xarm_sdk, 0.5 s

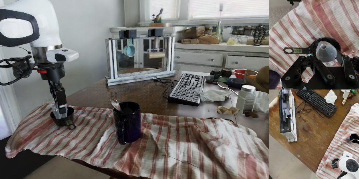R 353 51 69, 0 1 -100, -2 100 1, 51. Camera 290 -533 337, 51 78 -37, 83 -56 -3
arm.set_servo_cartesian([352.5, 50.8, 69.4, 179.6, -0.3, -178.6])
arm.set_gripper_position(515)

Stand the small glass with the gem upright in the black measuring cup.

arm.set_servo_cartesian([355.5, 51.8, 70.8, 179.7, 0.0, -178.6])
arm.set_gripper_position(725)
